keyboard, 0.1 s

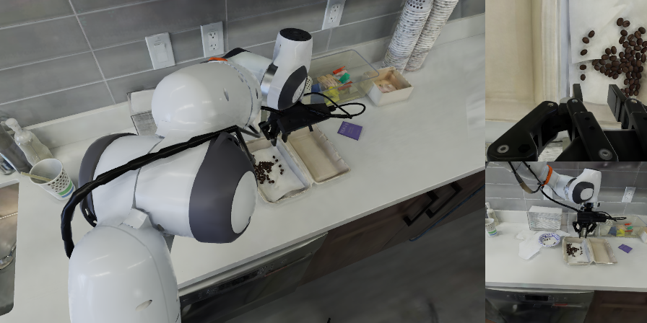R 110 712 609, 0 100 -1, -91 0 -41, 33. Camera 998, 0 80 60, 100 0 0

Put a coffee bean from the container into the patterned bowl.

> d2 f8 s8 e4 x5
